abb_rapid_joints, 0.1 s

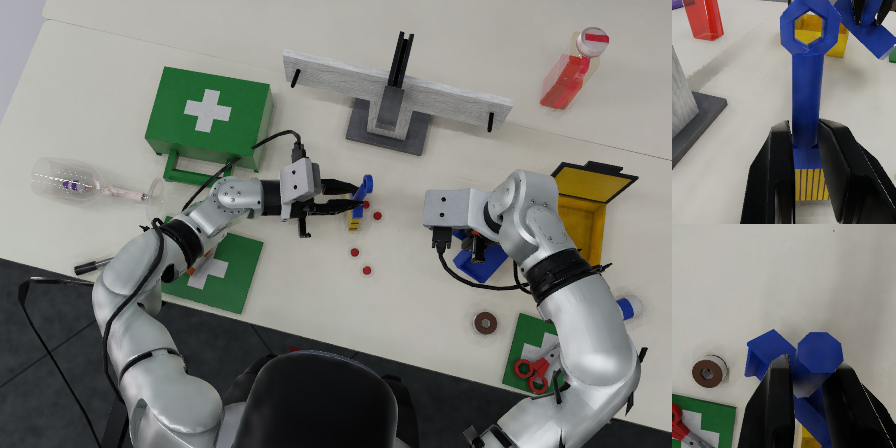R joints -101 -54 92 16 33 27 73, 313 -123 97, -10 19 -98, 99 10 -8, 14. L joints -58 51 -74 27 -68 -22 -41, 339 40 75, 31 -92 -22, -94 -33 4, 13. Camera 74 -2 940, 25 6 -97, 24 -97 0
T_ROB_R: MoveAbsJ [-100.7,-54.3,92.3,16.1,32.8,26.8,73.4], vmax, fine, tool0;
T_ROB_R: g_MoveTo 13.7;
T_ROB_L: MoveAbsJ [-57.8,51.4,-74.2,27.2,-68.5,-21.6,-40.7], vmax, fine, tool0;
T_ROB_L: g_MoveTo 13.3;

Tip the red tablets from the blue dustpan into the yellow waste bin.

T_ROB_R: MoveAbsJ [-100.7,-55.1,90.5,17.6,36.3,30.7,72.7], vmax, fine, tool0;
T_ROB_R: g_MoveTo 0.0;
T_ROB_L: g_MoveTo 0.0;
